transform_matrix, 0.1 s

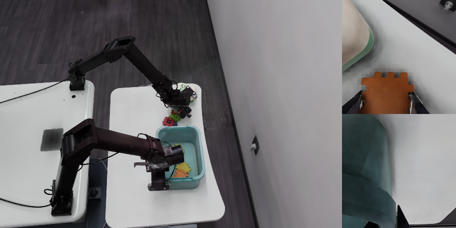R 352 -173 109, 1 39 -92, -100 5 1, 14. L 499 169 14, 45 30 -84, 52 -85 -3, 51. Camera 346 -768 1184, 6 62 -79, 100 -9 0
right matrix: -0.045 -0.999 0.012 0.352 -0.918 0.046 0.394 -0.173 -0.394 0.007 -0.919 0.109; gripper: 0.014
left matrix: 0.728 0.521 0.446 0.499 0.426 -0.853 0.301 0.169 0.537 -0.029 -0.843 0.014; gripper: 0.051

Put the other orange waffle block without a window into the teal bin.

right matrix: -0.049 -0.999 0.010 0.351 -0.921 0.049 0.386 -0.174 -0.386 0.010 -0.922 0.108; gripper: 0.010
left matrix: 0.725 0.521 0.450 0.498 0.430 -0.853 0.295 0.166 0.538 -0.020 -0.843 0.016; gripper: 0.046
